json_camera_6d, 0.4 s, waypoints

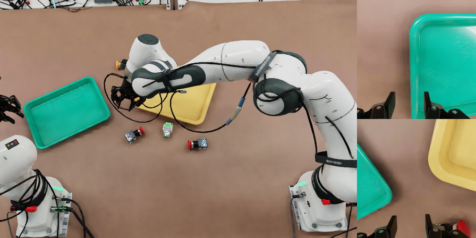R -221 -49 1214, -35 59 73, 94 24 25, 42. L -659 -4 1209, 34 51 79, 85 -52 -3, 42. Camera 1168, -2 -43 -90
{"right": {"position": [-0.221, -0.049, 1.214], "rotation": [0.028, -0.767, 0.641, 0.937, 0.244, 0.251], "gripper": 0.042}, "left": {"position": [-0.659, -0.004, 1.209], "rotation": [-0.399, -0.688, 0.606, 0.853, -0.521, -0.030], "gripper": 0.042}}

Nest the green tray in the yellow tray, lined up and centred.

{"right": {"position": [-0.222, -0.050, 1.214], "rotation": [0.028, -0.768, 0.639, 0.935, 0.246, 0.254], "gripper": 0.042}, "left": {"position": [-0.632, 0.030, 1.267], "rotation": [-0.396, -0.681, 0.616, 0.848, -0.529, -0.040], "gripper": 0.042}}
